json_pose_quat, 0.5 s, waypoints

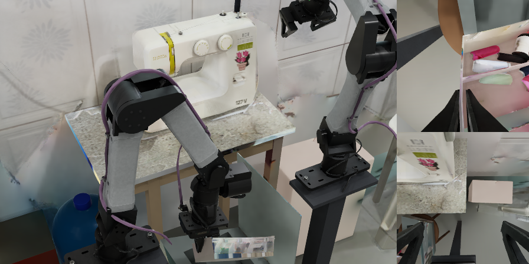R 272 -346 315, 47 0 -89, -1 -100 0, 90. L -28 98 -21, -10 13 -99, -12 -99 -11, 7. Camera -711 441 903, 71 -35 -61, -44 -90 0
{"right": {"position": [0.272, -0.346, 0.315], "rotation": [0.001, -0.971, 0.004, -0.240], "gripper": 0.090}, "left": {"position": [-0.028, 0.098, -0.021], "rotation": [0.060, -0.995, 0.059, 0.055], "gripper": 0.007}}

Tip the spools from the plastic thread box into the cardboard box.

{"left": {"position": [-0.027, 0.105, -0.020], "rotation": [0.073, -0.994, 0.058, 0.051], "gripper": 0.000}}
